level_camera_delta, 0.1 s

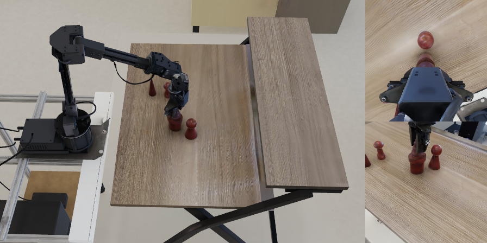R -17 929 728, -1 100 0, -51 -1 -86, 26. Camera 1016, 1 80 59, 100 -1 0

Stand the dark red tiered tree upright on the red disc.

R500500500500500500522
